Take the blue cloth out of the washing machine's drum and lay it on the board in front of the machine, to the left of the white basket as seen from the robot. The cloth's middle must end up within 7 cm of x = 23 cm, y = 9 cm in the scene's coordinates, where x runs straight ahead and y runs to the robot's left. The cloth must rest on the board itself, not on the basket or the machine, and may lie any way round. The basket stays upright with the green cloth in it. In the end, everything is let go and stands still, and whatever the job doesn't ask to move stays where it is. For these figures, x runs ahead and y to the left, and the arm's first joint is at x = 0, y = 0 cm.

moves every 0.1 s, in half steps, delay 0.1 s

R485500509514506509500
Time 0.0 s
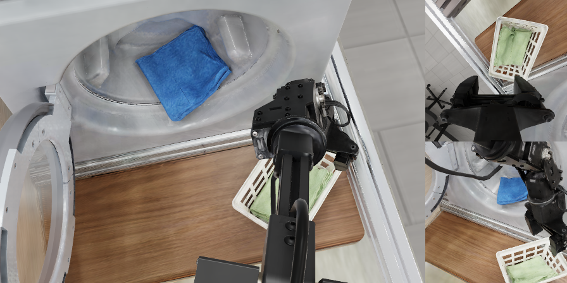C567 R533662315526596509410520539050

R466500519528510516500
R443504528544518529500
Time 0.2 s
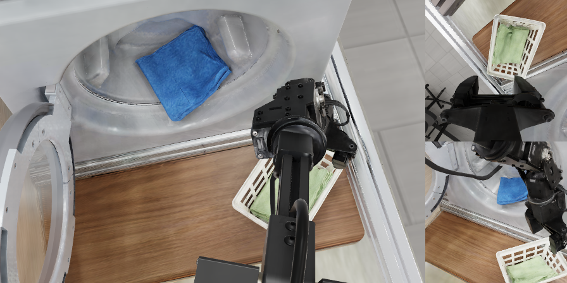C567 R532662316523596514411516542050

R427504535555522537500
R420508537553524539500
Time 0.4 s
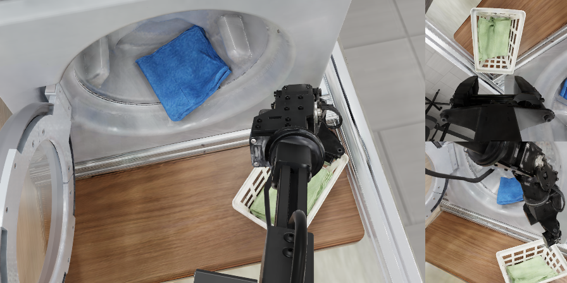C567 R529662318518595524413503549050

R417514538548524537500
R415522536543526538500
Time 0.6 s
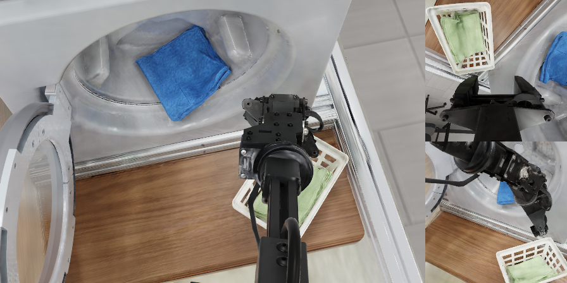C567 R520663324507588547422476557050

R414526535541526542500
R415536528534524546500
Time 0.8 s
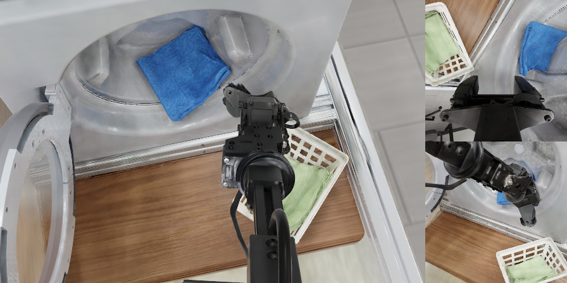C567 R513663329501578562433454559050

R416540526532520550500
R433536518522510536500
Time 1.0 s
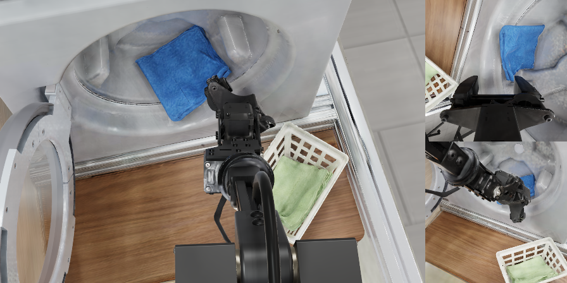C567 R506666333495568573451435558050

R448530509512506526500
R470516501504502514500
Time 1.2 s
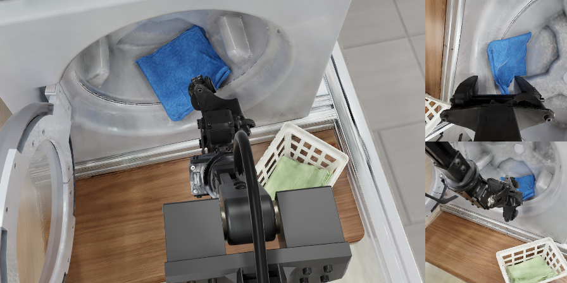C567 R501669335491563578458427554050

R484508497
R491500498
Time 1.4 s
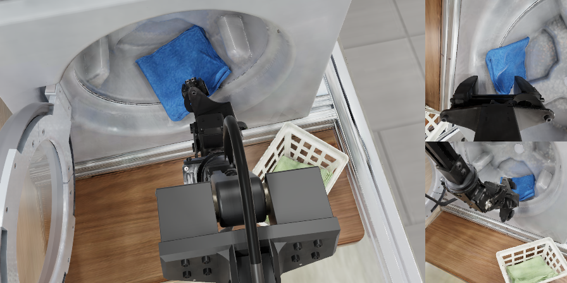C567 R499671336489560579463424553050

R491500498
R491500498
R491500498
R494500498
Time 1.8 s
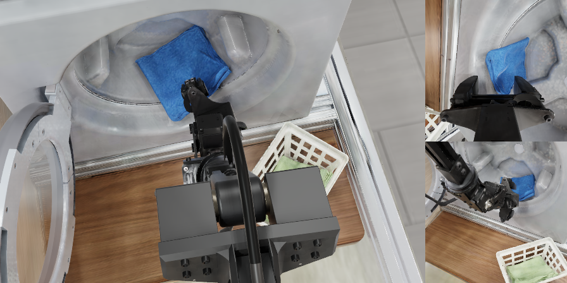C567 R498671336488560579464424553050

hold
hold
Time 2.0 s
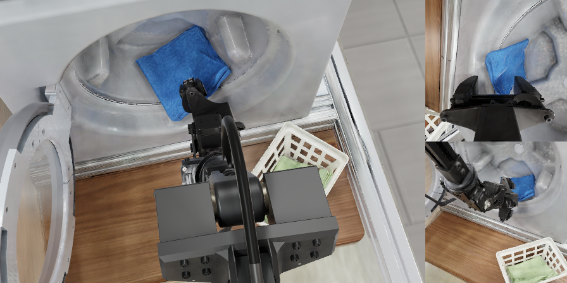C567 R498671336488560579464423553050

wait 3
R497502510
R496504520
R495506525
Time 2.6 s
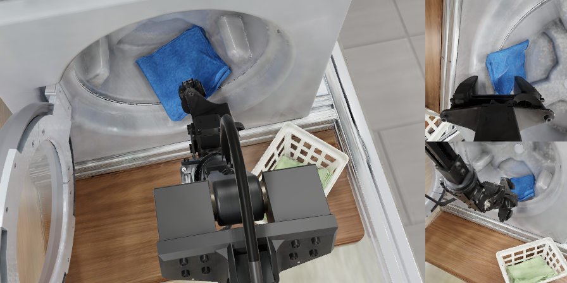C567 R497672336488561578463424553050

R493502531
R496500520500498500460
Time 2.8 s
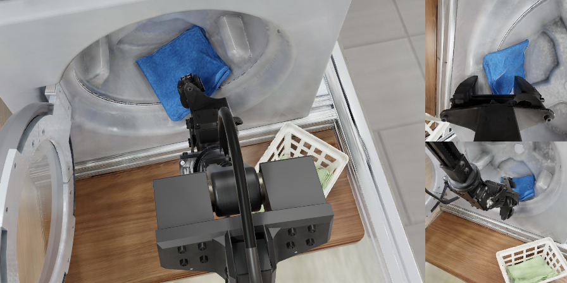C567 R497672338488560579463423553050

R500500510500500500460
R502500504500500500464
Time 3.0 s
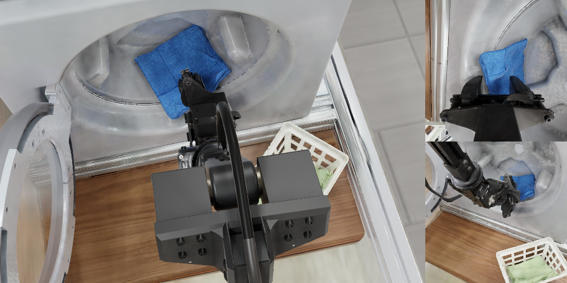C567 R497672340488559579464423552027

R502500504498500499483
R502500504498500499484
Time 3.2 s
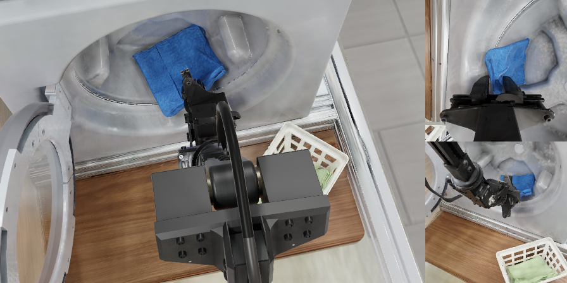C567 R497672340488560579464423552017

R501498506501500498484
R500498503501500498484
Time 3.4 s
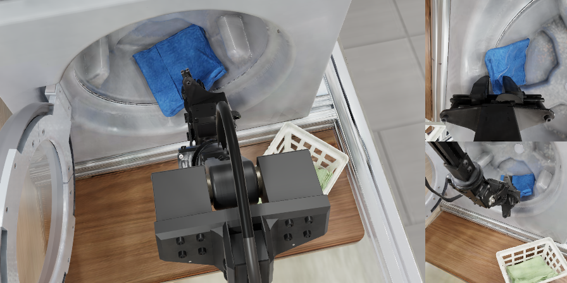C567 R497672340488560579464423553017

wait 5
R500490484500502503490
R500480469499502507490
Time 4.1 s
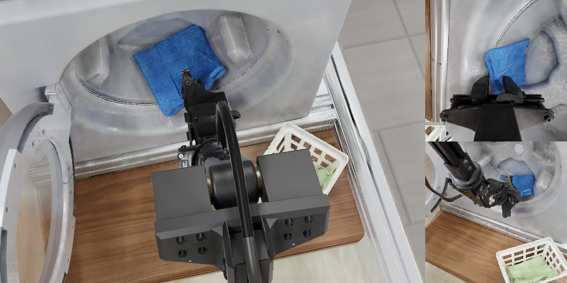C567 R497672340488560579464423553017

R494488438495502509490
R486496416493500512490
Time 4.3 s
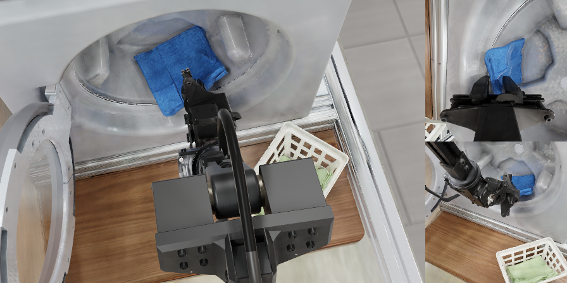C567 R497670339487559580466422552017

R468522404489492514490
R460540404484488513490
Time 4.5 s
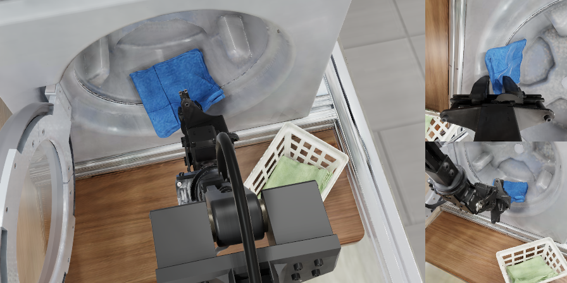C567 R495671329485562577471423556017

R458552403480486509490
R459558402476484506490
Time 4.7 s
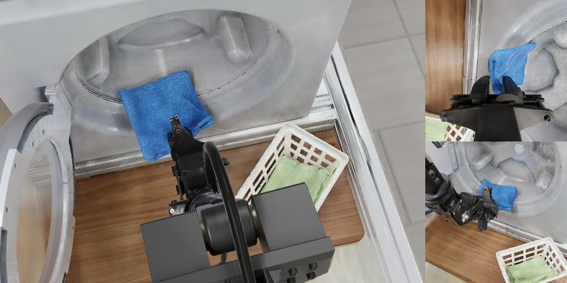C567 R491674321479564574473423558017

R467566402469484500490
R472568405463484495490
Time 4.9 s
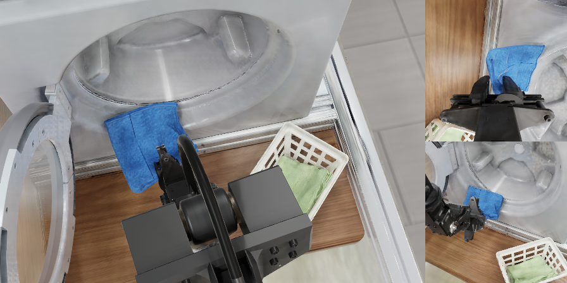C567 R487677315475567570473426561017

R488570417462486489490
R501574426463488485490
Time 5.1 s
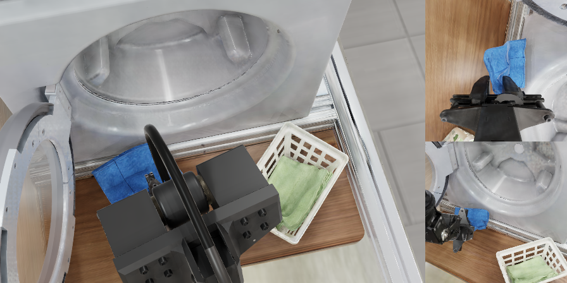C567 R483686305471576558467436569017

R506562445470494486490
R506546461478496489490
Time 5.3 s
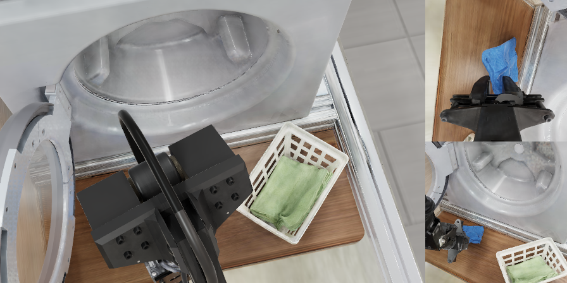C567 R483692300473584548463445575016

R505524478487498494490
R503510490494498498490
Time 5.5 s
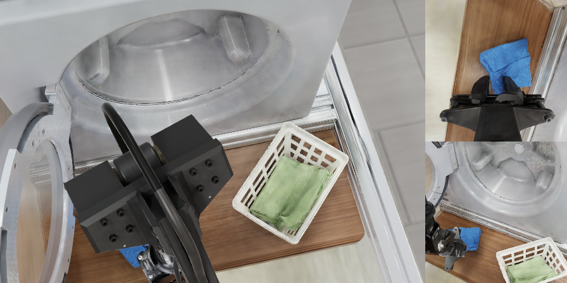C567 R484696296475587542460451578016

R502502494
R502502494
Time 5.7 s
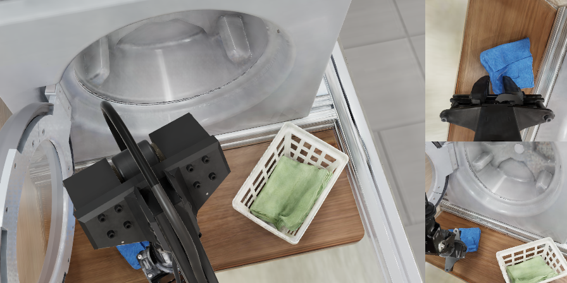C567 R484697296476588542460452578016

R501500496
R501500496
R501500496
R501500496
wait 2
R501500498500500500520
R501500498500500500520
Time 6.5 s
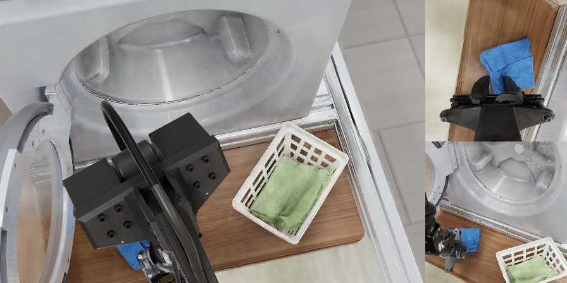C567 R484697296476588541460452578018

R500500500500500500516
hold
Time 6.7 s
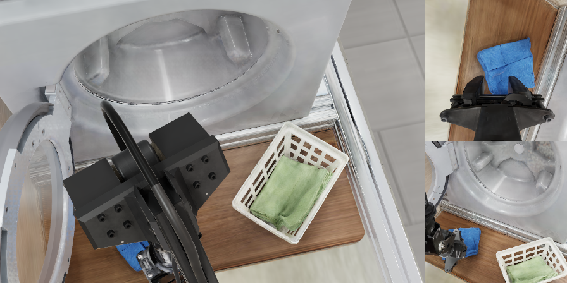C567 R484697296476588541460452578033

hold
hold
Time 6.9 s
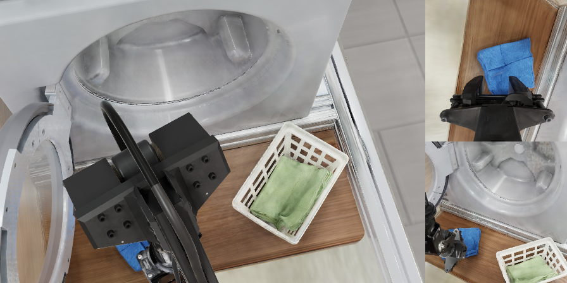C567 R484697296476588541460452578035

hold
R505480494502500501515
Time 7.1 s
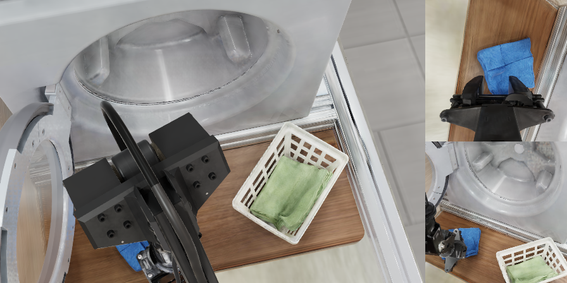C567 R484697296476588541460452578035

R507460488503500503515
R511442496507504504509
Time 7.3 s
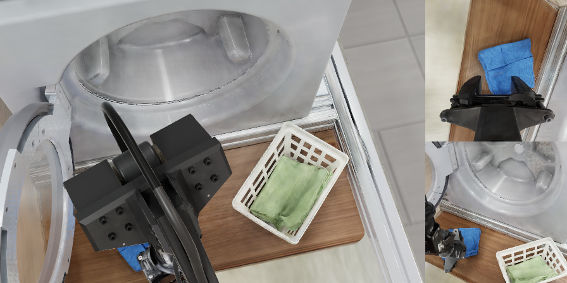C567 R484695295476588541460452578045

R512434507512508507500
R510438519518510510500
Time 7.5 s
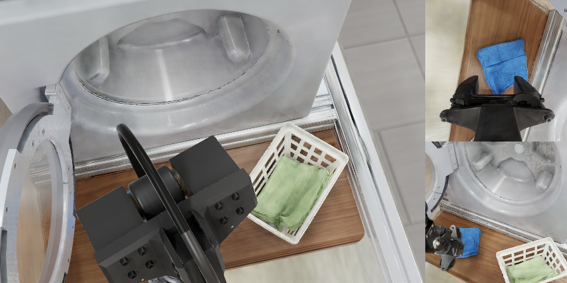C567 R485689295475587543461450577049

R511446522518512510500
R508470512511508506500
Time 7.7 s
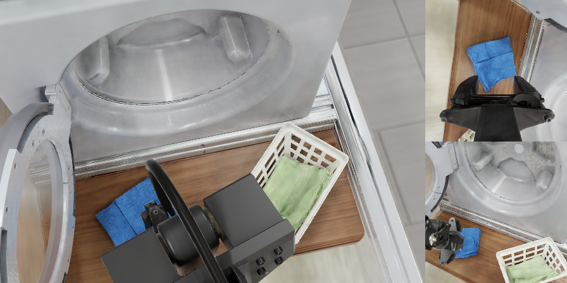C567 R485685296473584548464445575049

R507490504504504501500
R508500499
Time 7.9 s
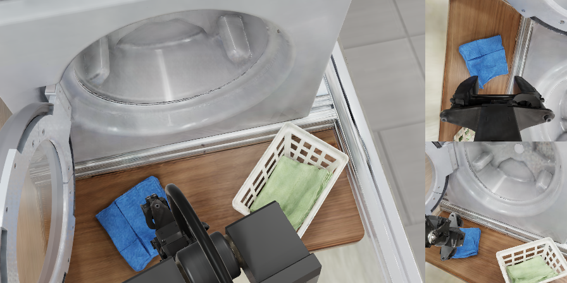C567 R485681298472581552467441574049

R506500499
R506500499
R506500499
R504500501
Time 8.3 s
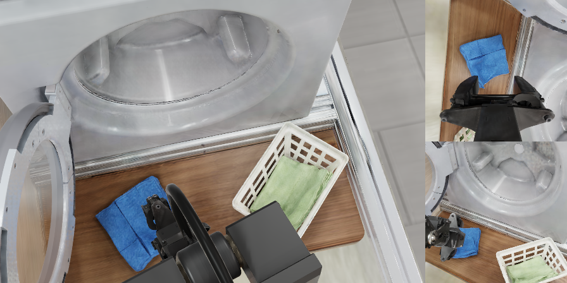C567 R486681298472581552467441574049

hold
hold
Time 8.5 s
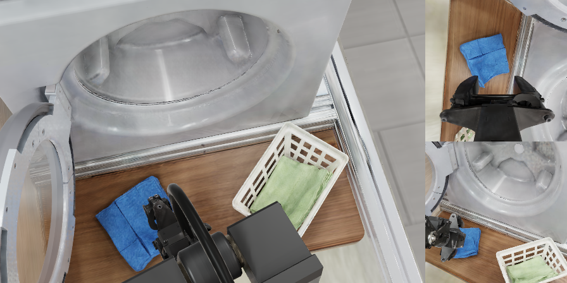C567 R486681298472581552467441574049

hold
hold
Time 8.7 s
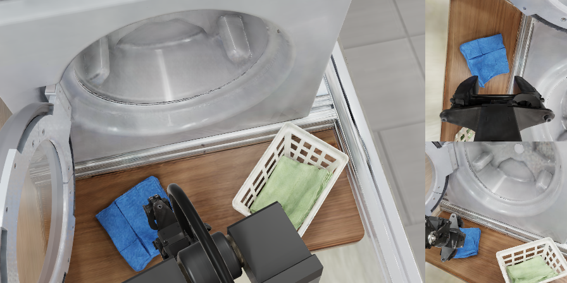C567 R486681298472581552468441574049

hold
hold
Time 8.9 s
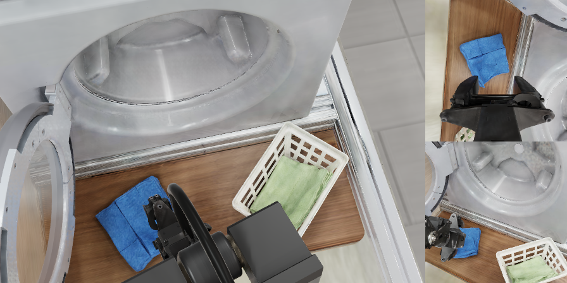C567 R486681298472581552468441574049

hold
hold
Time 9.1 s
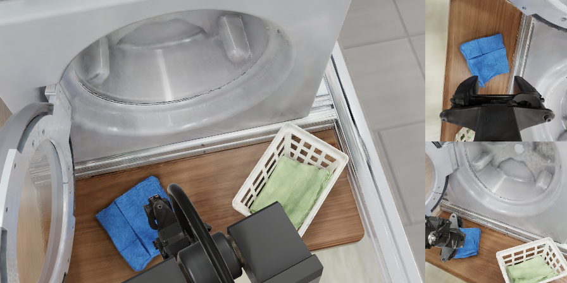C567 R486681298472581552468441574049

hold
hold
